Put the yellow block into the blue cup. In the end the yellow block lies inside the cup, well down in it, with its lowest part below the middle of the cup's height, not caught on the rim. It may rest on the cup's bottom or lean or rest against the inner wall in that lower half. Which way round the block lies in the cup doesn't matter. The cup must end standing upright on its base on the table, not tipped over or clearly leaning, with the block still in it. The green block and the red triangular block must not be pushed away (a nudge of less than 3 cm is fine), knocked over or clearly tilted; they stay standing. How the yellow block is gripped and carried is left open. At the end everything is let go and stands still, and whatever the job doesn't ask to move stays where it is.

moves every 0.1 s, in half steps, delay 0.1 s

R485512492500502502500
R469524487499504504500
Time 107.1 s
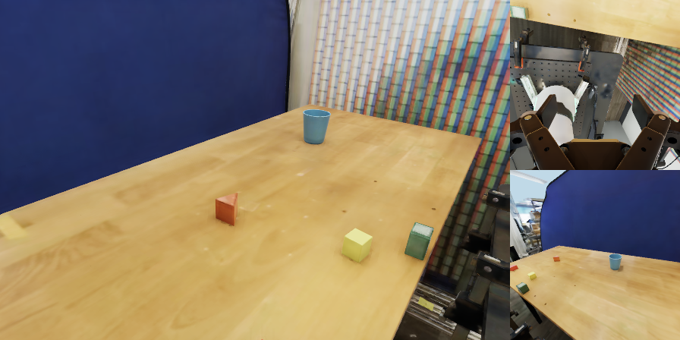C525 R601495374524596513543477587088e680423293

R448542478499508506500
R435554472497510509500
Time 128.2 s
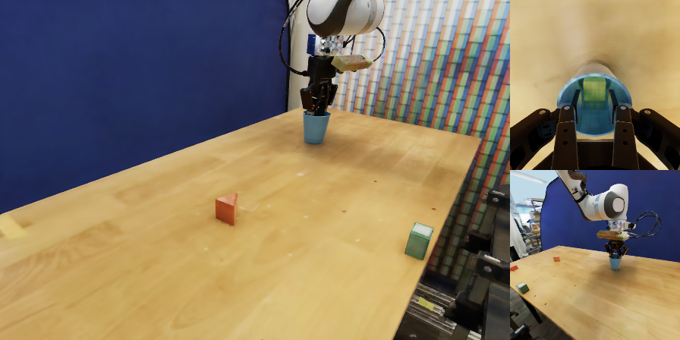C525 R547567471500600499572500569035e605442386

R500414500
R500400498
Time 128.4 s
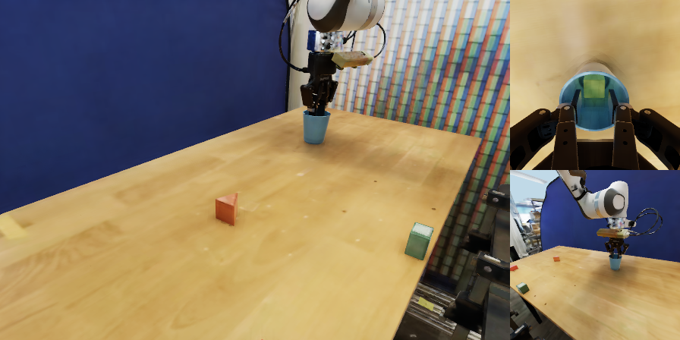C525 R547564471500600500572500569035e606441385

R500396498500500500540
R501400496500500500540
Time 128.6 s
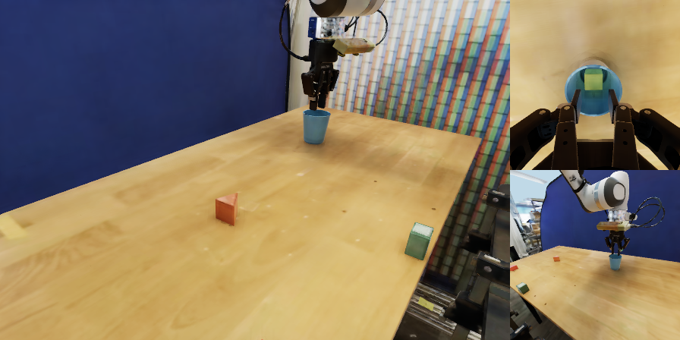C525 R547556472501600500572500570037e607437383

R499434496498500500540
R499468496498500502540
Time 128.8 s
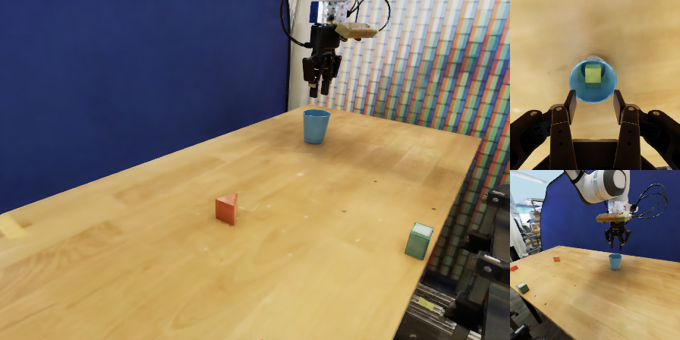C525 R548548472501600500572499570052e608434380

R497494496498500502531
R495508497498500502522
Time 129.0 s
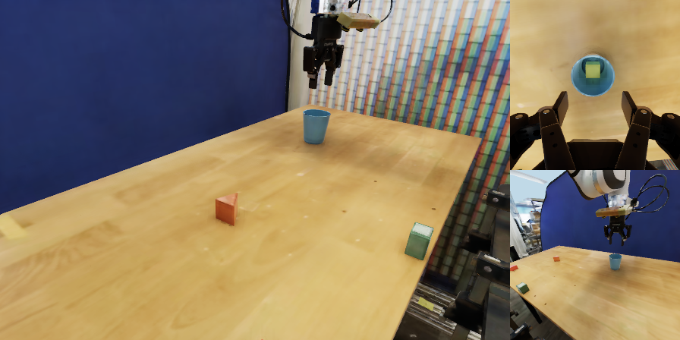C525 R548544471501600501572499570071e609432379

R496510499498500502513
R494508501
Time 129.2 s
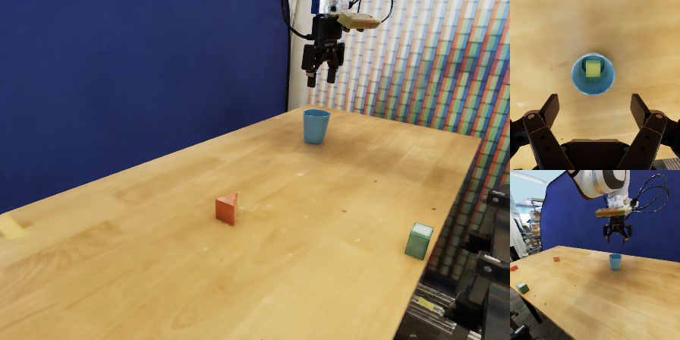C525 R548545471501600500572499570087e609432379

R492506503
R492504503
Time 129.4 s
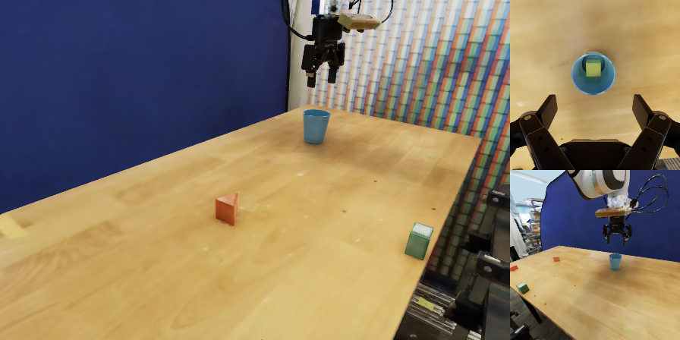C525 R548545471501600500572499570089e609432379

R492504503
R492504503
R492504503
R493504505
R493502505
R495502505
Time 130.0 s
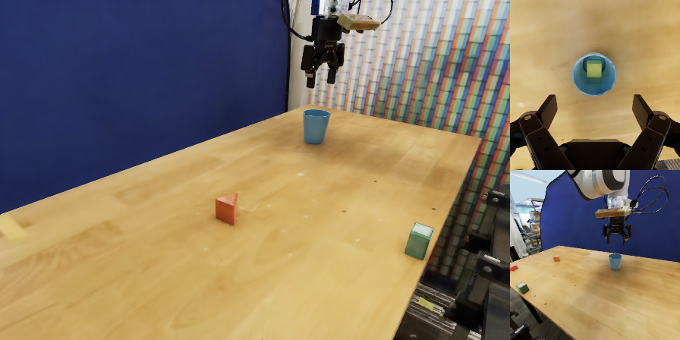C525 R548545471501600500572499569089e609433379

R497500505
R499498504
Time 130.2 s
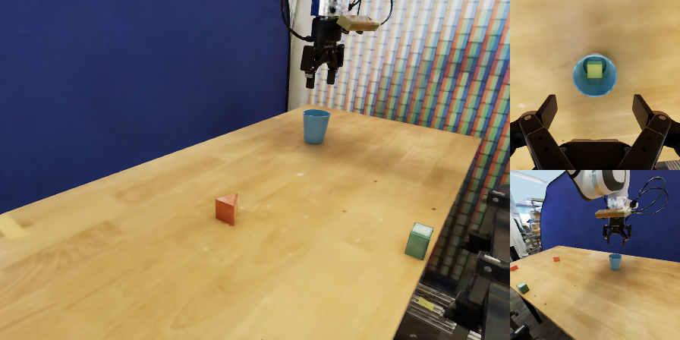C525 R548546471500600500572500569089e609433379

R499498504
hold
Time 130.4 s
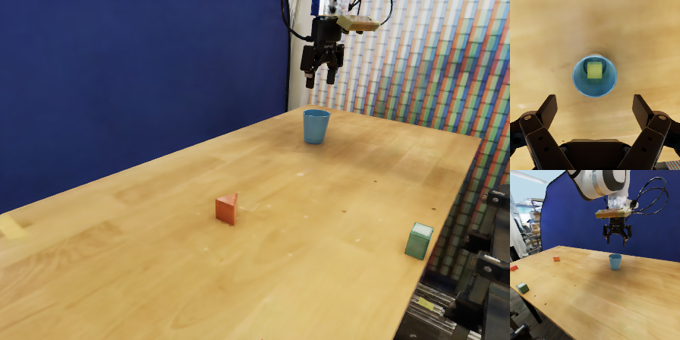C525 R547545471500600500572500569089e609433379

hold
hold
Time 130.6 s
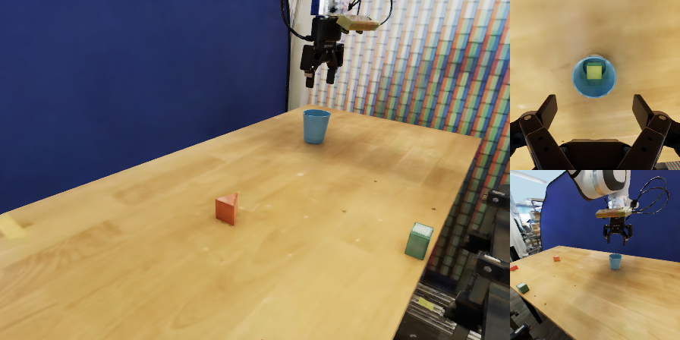C525 R547545471500600500572500569089e609433379

hold
hold
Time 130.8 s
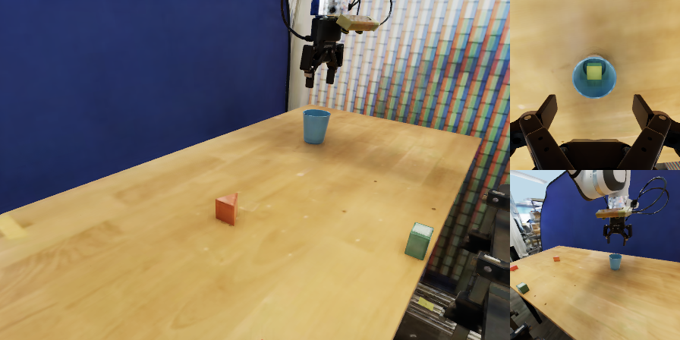C525 R547545472500600500572500569089e609433380

hold
hold
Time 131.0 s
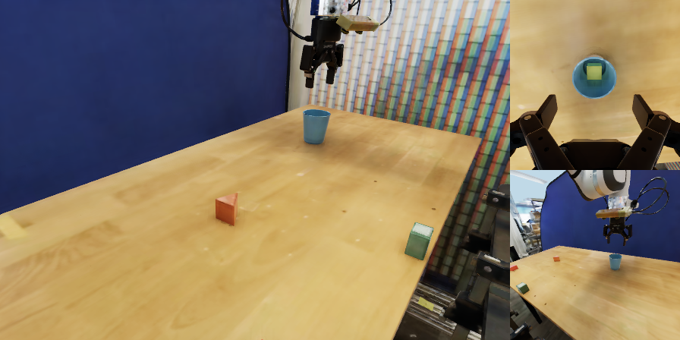C525 R547545472500600500572500570089e609433380

hold
hold
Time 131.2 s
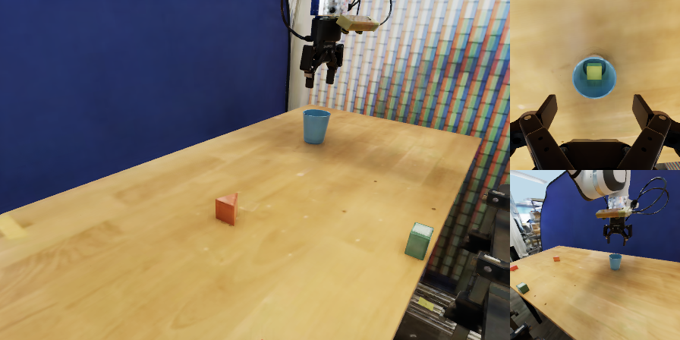C525 R547545472500600500572500570089e609433380

hold
hold
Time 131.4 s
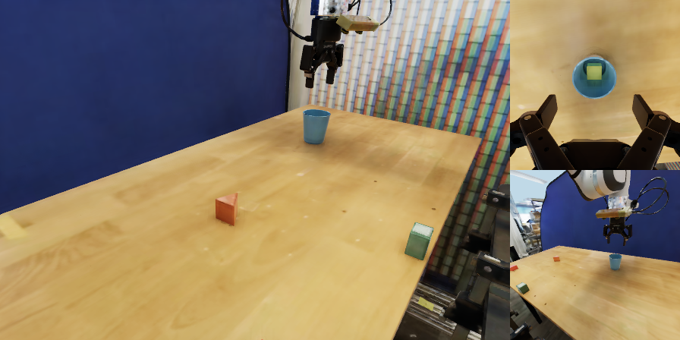C525 R547545472500600500572500570089e609433380

hold
hold
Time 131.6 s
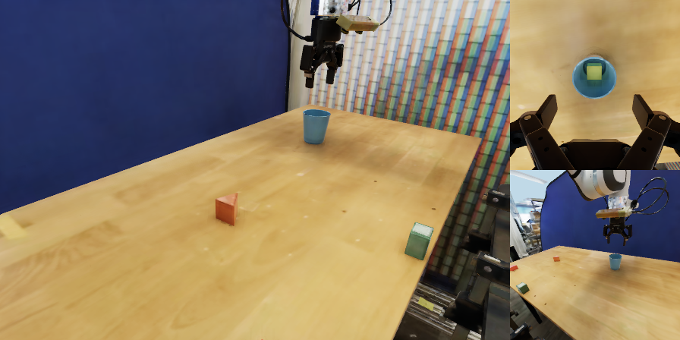C525 R547545472500600500572500570089e609433380

hold
hold
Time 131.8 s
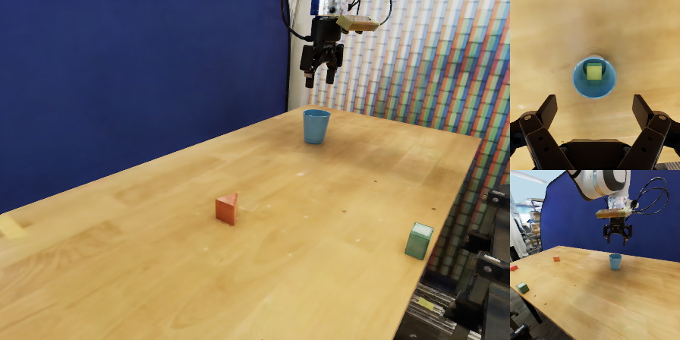C525 R547545471500600500572500570089e609433380

done
